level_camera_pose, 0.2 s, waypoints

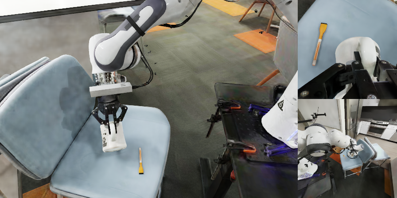R -112 607 484, 14 83 -54, -96 -1 -27, 18. Camera 749, 3 67 74, 100 -4 0
R472652371514583446404499473018

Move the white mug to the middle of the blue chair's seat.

R473655374509569429401500488000
